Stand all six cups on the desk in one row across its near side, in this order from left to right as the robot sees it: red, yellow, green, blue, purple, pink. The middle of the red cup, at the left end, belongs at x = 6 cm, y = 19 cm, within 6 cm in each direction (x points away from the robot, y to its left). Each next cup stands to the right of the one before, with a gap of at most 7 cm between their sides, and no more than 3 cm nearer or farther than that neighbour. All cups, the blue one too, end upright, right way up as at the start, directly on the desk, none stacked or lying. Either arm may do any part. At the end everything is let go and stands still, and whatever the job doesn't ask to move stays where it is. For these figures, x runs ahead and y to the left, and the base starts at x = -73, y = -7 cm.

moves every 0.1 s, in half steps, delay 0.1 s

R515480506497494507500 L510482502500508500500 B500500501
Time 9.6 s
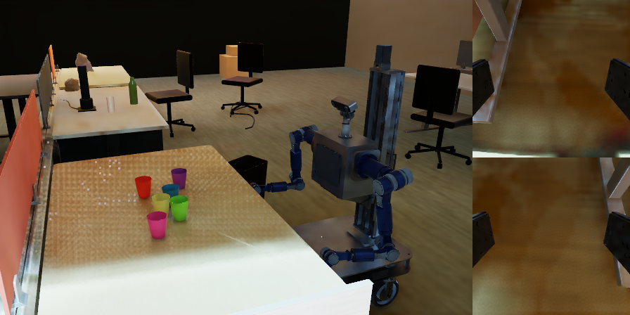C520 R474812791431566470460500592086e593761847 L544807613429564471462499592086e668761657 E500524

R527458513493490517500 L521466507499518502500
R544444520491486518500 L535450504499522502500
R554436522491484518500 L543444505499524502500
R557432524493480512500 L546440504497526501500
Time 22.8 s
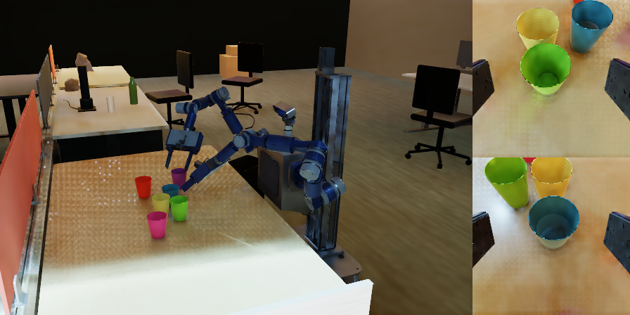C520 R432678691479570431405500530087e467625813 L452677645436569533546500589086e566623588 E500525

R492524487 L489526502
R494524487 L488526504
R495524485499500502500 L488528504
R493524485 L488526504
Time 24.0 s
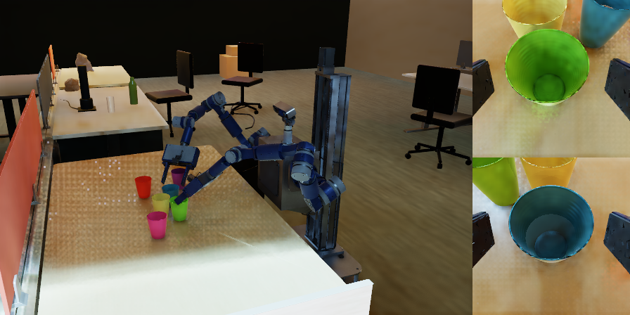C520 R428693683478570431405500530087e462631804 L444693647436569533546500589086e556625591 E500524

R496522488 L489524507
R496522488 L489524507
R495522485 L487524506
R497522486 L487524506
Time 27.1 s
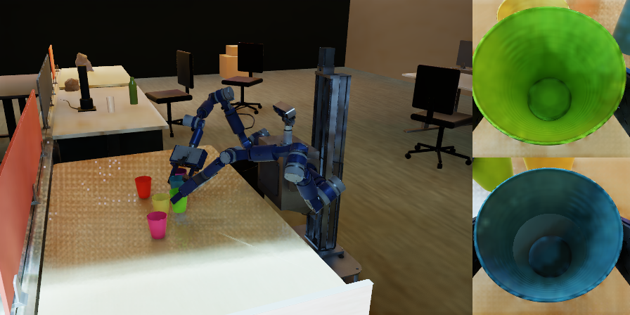C520 R434693684468570436411501546077e474619800 L439694650435569533546501589073e551627593 E500525

R520500516502516501490e552466485
R520500516499518502490
R522500516501520503490
R521500518501520503490
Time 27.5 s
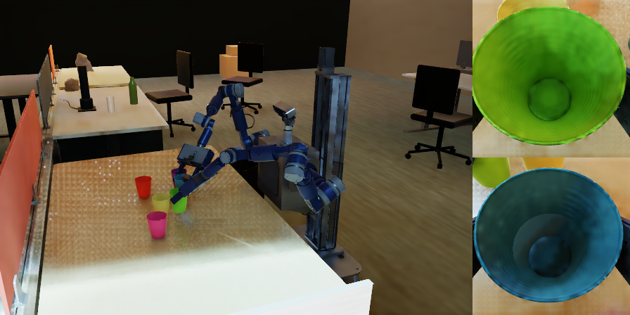C520 R439694687459570441418500558077e487611796 L439694650435569533546501589073e551627593 E500525

R519500518500520500490e563476478
R519502518500518500490e559482479
R522502516501518503490
R522502516501520503490
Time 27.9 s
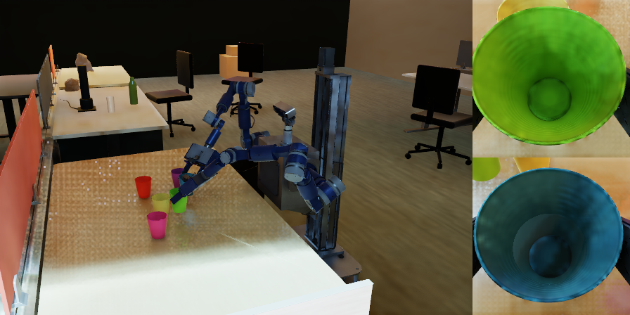C520 R443694691451570448428500569077e501606791 L439694650435569533546501589073e551627593 E500525

R522502516500518500490e549492482
R521504518500516500490e538494490
R519506518501514503490
R520506516501514503490
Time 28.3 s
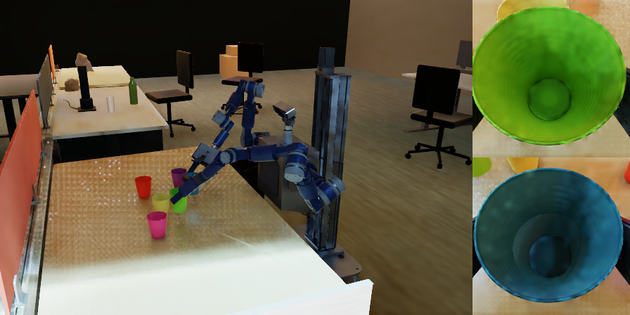C520 R448695694444570455437500578077e512604787 L439694650435569533546501589073e551627593 E500525

R519506518500514500490
R519510518500512500490
R518514515502510501490
R517516512e512500496
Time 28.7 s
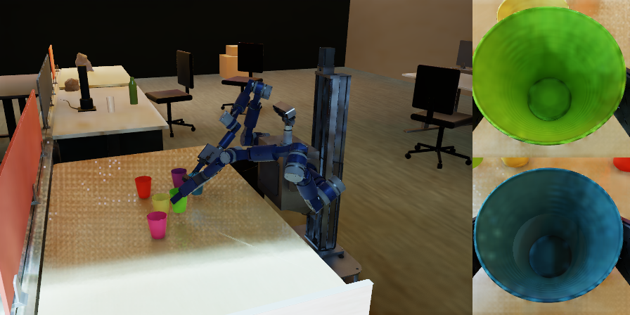C520 R452696698440569461445500584077e521604784 L439694650435569533546501589073e551627593 E500525

R516520514e506498502
R510512508
R505510504
R503512503
